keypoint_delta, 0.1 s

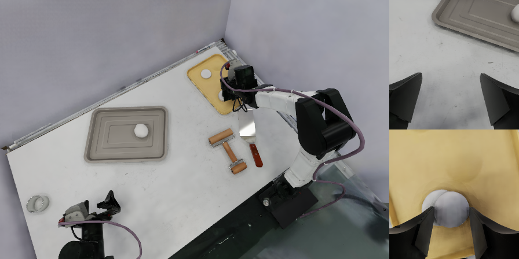R 159 722 469, -24 69 68, 94 -2 35, 52. L -346 688 2, -35 24 90, 92 -7 38, 89. Camera 759, 0 93 36, 100 0 0

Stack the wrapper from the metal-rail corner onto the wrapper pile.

R493492496498485509466486505 L500500500
